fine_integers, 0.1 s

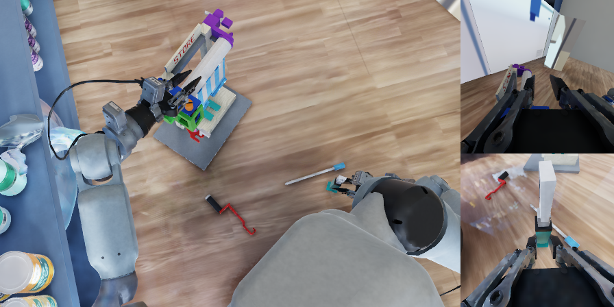R 77 -393 63, 64 30 -71, 42 -91 0, 22. L 499 -228 475, 3 -97 -22, -98 -8 21, 30. Camera 116 44 1433, 19 -20 -96, -72 -69 0
7681,-39276,6272,-26957,-5897,-11139,2185,49878,-22827,47543,15061,-11729,9757,3011

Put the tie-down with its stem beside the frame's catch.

10982,-38583,9022,-27215,-5316,-11229,0,49866,-22834,47547,15072,-11724,9761,3012
